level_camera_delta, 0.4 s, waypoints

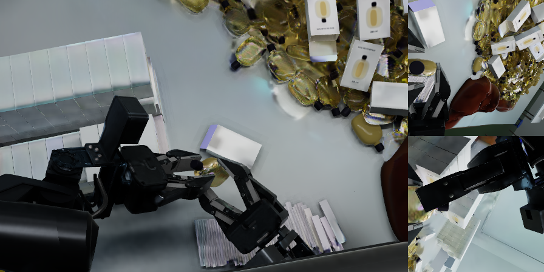R 16 735 124, -65 7 76, 67 -42 61, 45. L -9 720 126, 82 54 18, 46 -44 -77, 37. Camera 902, 0 97 25, 100 0 0

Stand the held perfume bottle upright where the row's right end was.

R496498500500500500494 L509505503500500500497
